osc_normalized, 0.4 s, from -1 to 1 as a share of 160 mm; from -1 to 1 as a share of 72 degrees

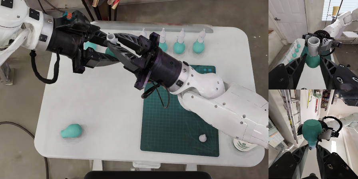R 434 76 302, 20 82 54, -97 24 -1, 18. L 435 75 245, 9 -82 -56, -99 -11 0, 38. Camera 0 0 855, 49 4 -87, 3 -100 -2

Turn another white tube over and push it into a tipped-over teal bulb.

[0.001, 0.002, 0.001, -0.001, 0.006, -0.006, 0.10, 0.002, 0.000, 0.004, 0.000, 0.000, 0.000, 1.00]
